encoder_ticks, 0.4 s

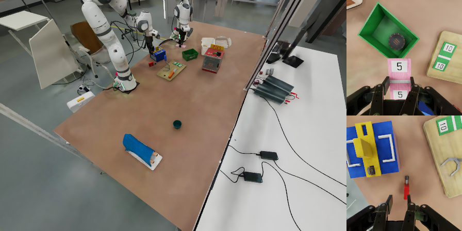R joints 52 -12 40 -153 14 142 17, -11 -117 137, 0 -2 -100, 90 -43 1, 36. L joints 15 -24 -78 -146 -39 129 -41, 196 150 145, -10 -1 -99, 15 -99 0, 49. Camera 882 -1151 891, -31 49 -81, 86 51 -2
2645,1915,2503,310,2211,3666,2236,36,2215,1773,1162,390,1604,3521,1587,49

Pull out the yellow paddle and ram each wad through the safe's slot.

2621,2002,2523,434,2114,3622,2290,41,2215,1773,1162,390,1604,3521,1587,40
